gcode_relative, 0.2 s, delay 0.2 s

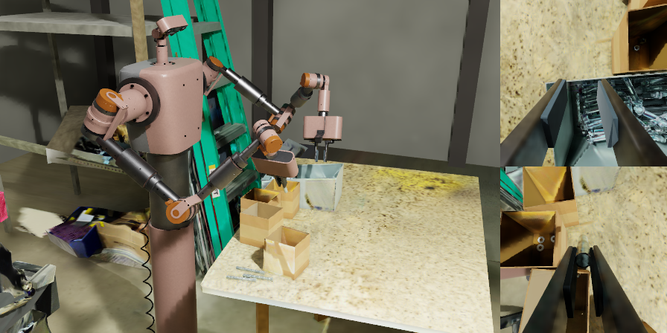R 478 -79 198, 6 58 -81, 99 -11 0, 11. L 551 182 207, 7 -36 -93, -99 5 -10, 27. Camera 948 -1676 862, -32 88 -34, 94 34 0

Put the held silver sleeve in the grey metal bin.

T1 G91 G1 X27.6 Y9.6 Z1.3 A15.1 B-1.7 C0.7 S0.0
T2 G91 G1 X5.3 Y-46.9 Z6.5 A-6.5 B1.8 C0.1 S27.5
